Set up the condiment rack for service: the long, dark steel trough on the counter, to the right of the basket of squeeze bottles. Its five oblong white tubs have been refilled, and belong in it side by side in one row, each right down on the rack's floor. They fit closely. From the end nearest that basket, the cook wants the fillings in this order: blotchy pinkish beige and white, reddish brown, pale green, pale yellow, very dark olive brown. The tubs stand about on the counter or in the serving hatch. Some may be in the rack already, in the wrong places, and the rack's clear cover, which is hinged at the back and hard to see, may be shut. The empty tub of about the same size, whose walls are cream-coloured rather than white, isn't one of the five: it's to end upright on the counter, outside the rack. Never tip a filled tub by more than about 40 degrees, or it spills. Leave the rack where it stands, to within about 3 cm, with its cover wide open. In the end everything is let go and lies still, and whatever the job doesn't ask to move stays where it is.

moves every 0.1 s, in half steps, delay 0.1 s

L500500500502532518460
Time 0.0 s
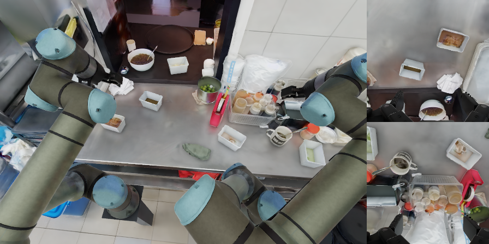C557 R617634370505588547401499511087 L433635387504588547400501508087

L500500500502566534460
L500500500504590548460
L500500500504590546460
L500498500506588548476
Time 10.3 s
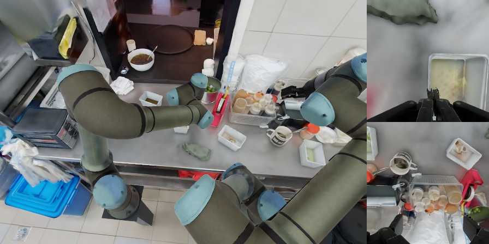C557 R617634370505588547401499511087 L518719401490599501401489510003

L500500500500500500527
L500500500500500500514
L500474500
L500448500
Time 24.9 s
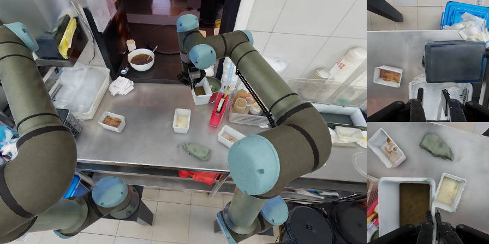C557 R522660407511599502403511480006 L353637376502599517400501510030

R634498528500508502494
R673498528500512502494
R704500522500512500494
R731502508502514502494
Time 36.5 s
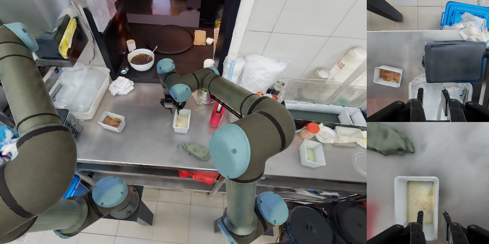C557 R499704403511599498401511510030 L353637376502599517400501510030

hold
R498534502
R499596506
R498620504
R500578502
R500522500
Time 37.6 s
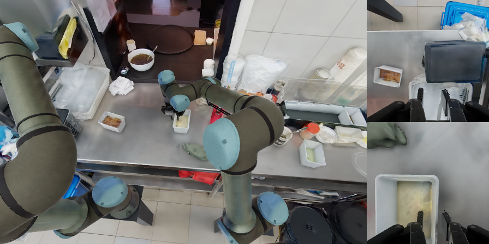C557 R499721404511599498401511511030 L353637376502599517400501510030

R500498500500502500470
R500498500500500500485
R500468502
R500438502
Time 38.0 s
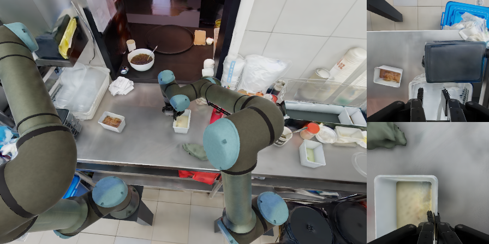C557 R499720404511599498401511511003 L353637376502599517400501510030

R519406492
R536396482
R563398468
R578410460
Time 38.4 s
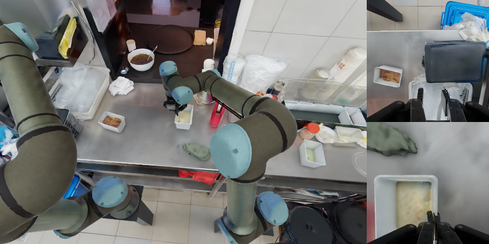C557 R503704402511599498401511511003 L353637376502599517400501510030

R589420455
R589422455
R589422453
R589422453
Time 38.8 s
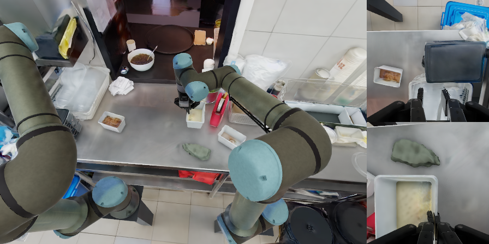C557 R520688393511599498401511511003 L353637376502599517400501510030

R589422453
R591424453
R589424453
R589426453
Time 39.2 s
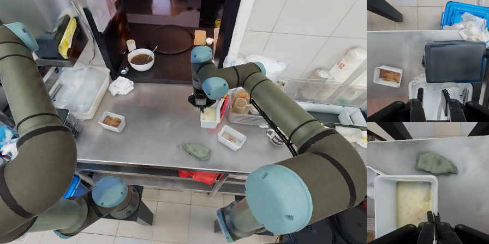C557 R537674384511599498401511511003 L353637376502599517400501510030

R555452471
R523480487
hold
hold
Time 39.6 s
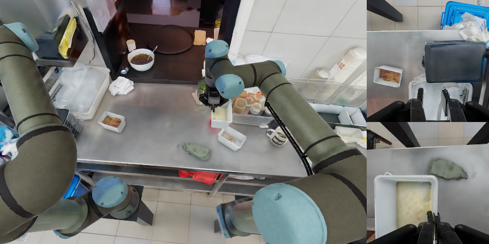C557 R544668380511599498401511511003 L353637376502599517400501510030

R511500505
R539500522
R581500541
R624500558
R663500563500502502497
R696502559
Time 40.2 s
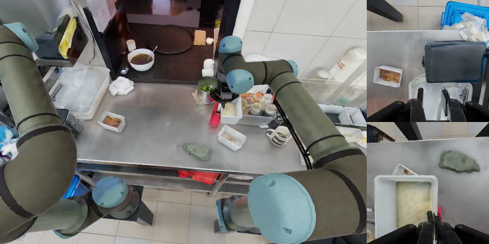C557 R564668390510599498401511511003 L353638376502599517400501510030

R723500546
R739502526
R744502505
R737502481
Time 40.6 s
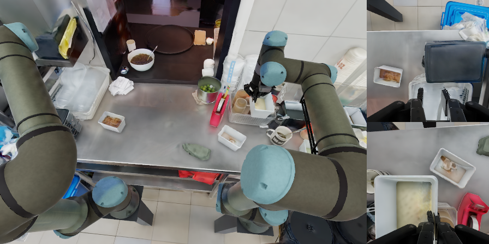C557 R607667396510600498401510512003 L353638376502599517400501510030

R723500463
R699500450
R665500446502500498497
R623500451
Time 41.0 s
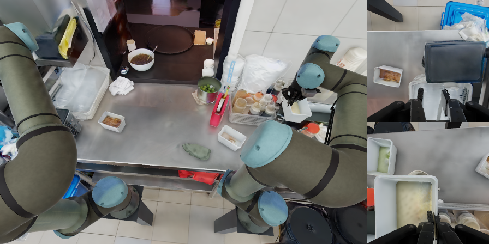C557 R641667389510600498401510512003 L353638376502599517400501510030

R575500467
R532500484
R506500497
hold
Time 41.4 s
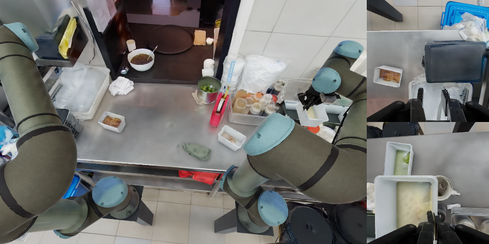C557 R654667384511599499401511512003 L353638376502599517400501510030

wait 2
R513500507
R546500527
R595504551
R642516574
R679532583
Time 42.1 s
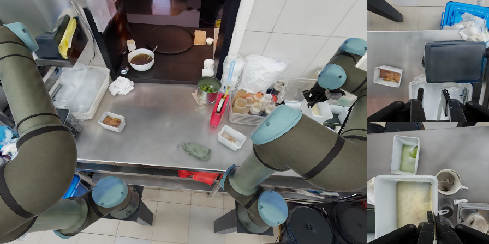C557 R668668391511599499401511512003 L353638376502599517400501510030

R706550586
R719570576
R719588564
R705598548
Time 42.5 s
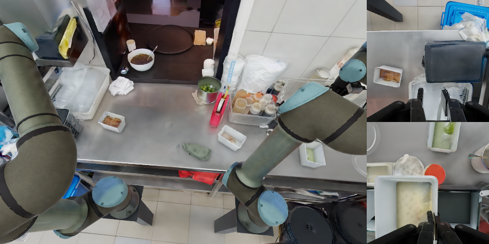C557 R702677405511599499401511512003 L353638376502599517400501510030

R675596531
R635582518
R586554508
R538524501
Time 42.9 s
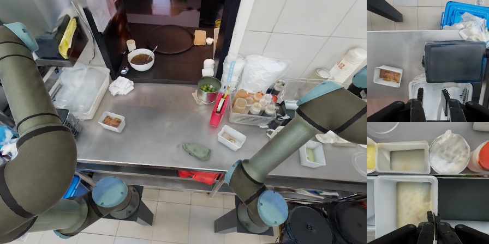C557 R732693411511599499401511512003 L353638376502599517400501510030

R510506499
hold
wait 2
R504548502
R504634502496500502497
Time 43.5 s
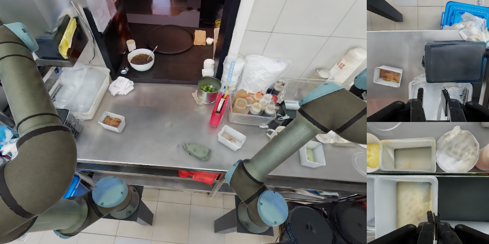C557 R735696411511599499401511512003 L353638376502599517400501510030

R500666500
R498608496
R498532500
hold
